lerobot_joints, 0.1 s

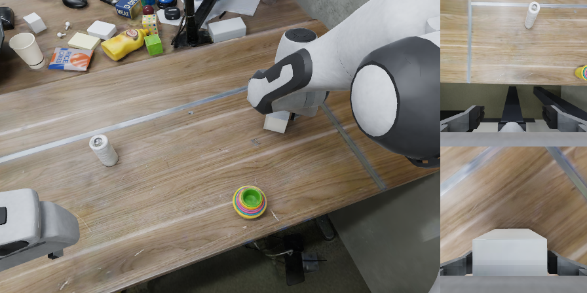R joints -8 37 -2 -112 2 149 72, 603 -353 49, 0 0 -100, -61 -79 0, 78. L joints 0 -38 1 -159 0 120 45, 325 251 299, -3 -1 -100, 1 -100 1, 78. Camera 152 7 752, 49 -18 -85, -35 -94 0
{"right_j1.pos": -7.7, "right_j2.pos": 36.7, "right_j3.pos": -1.9, "right_j4.pos": -112.2, "right_j5.pos": 2.0, "right_j6.pos": 148.9, "right_j7.pos": 71.9, "right_grip.pos": 100, "left_j1.pos": -0.3, "left_j2.pos": -37.6, "left_j3.pos": 0.8, "left_j4.pos": -158.9, "left_j5.pos": -0.5, "left_j6.pos": 119.7, "left_j7.pos": 44.7, "left_grip.pos": 100}

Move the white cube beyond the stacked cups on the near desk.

{"right_j1.pos": -7.8, "right_j2.pos": 37.4, "right_j3.pos": -1.7, "right_j4.pos": -111.9, "right_j5.pos": 2.0, "right_j6.pos": 149.4, "right_j7.pos": 71.5, "right_grip.pos": 100, "left_j1.pos": -0.3, "left_j2.pos": -37.6, "left_j3.pos": 0.8, "left_j4.pos": -158.9, "left_j5.pos": -0.5, "left_j6.pos": 119.7, "left_j7.pos": 44.7, "left_grip.pos": 100}
